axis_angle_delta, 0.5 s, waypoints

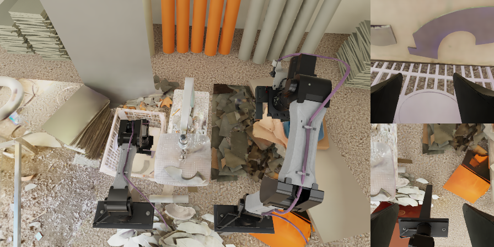R 274 -271 814, 43 2 -90, 0 -100 -2, 87. L 434 229 141, 2 10 -99, 100 -5 2, 69. Camera -123 7 1436, 50 0 -86, 3 -100 1

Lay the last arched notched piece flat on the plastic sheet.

right position: 0.0 0.0 0.0; rotation: 0.12 -0.99 0.09 0.1
left position: -4.0 0.7 17.5; rotation: 0.07 -0.10 -0.99 33.3; gripper: 7.0
